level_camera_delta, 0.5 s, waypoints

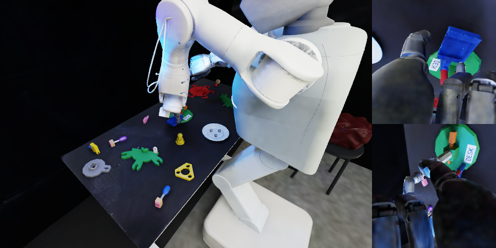R 21 381 891, -40 72 58, 92 35 20, 19, tips -45 -80 199, -43 -106 199, -26 -75 100, -5 -78 93, 13 -85 83. L -63 541 739, -7 100 5, -39 -7 92, 63, tips -51 61 199, -51 135 200, -25 77 99, -4 79 94, 15 84 84. Camera 622, 0 62 79, 100 0 0

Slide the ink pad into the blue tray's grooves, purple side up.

R500500500500500500503t500500500i500500500m500500500l500500500 L512488490501547510515t498495500i497508500
